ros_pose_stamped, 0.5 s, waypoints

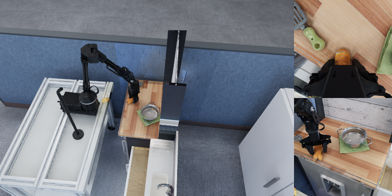R 227 85 20, 0 -1 -100, 64 -77 1, 37. Camera 404 -693 1028, -8 62 -78, 99 13 0
pose: {position: {x: 0.2270, y: 0.0847, z: 0.0204}, orientation: {x: 0.940, y: 0.341, z: 0.001, w: 0.003}}
gripper: {position: 0.0373}

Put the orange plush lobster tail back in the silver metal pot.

pose: {position: {x: 0.2259, y: 0.0851, z: 0.0177}, orientation: {x: 0.941, y: 0.338, z: -0.004, w: 0.001}}
gripper: {position: 0.0000}
